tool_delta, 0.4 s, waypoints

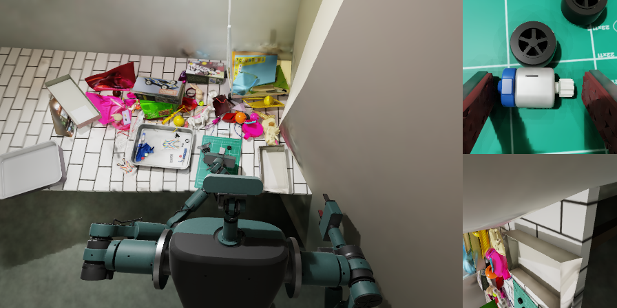R 427 1150 176, 5 65 76, -4 76 -65, 86. L -31 1307 464, 9 85 52, 98 0 -18, 46. Camera 1324, 1 94 34, 100 -1 0

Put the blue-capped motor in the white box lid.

R500500500500500500500 L500500500500500500454
